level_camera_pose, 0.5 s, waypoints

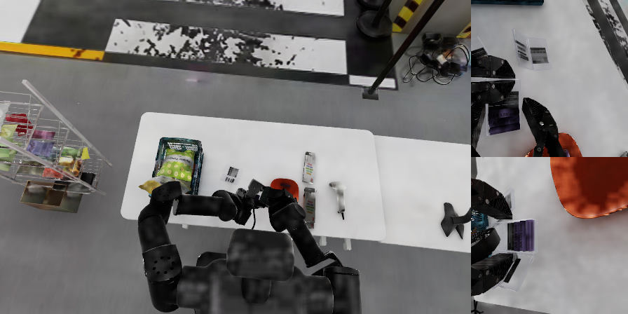R 89 1385 355, -57 78 26, -42 0 -91, 56. L 47 1380 373, 1 82 57, 88 26 -40, 2. Camera 1457, 1 93 37, 100 -1 0
R522846339443578526458500409056 L512845343501582557588526460002

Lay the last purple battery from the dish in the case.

R537846333444579525460500409056 L512845343502582557588526461000
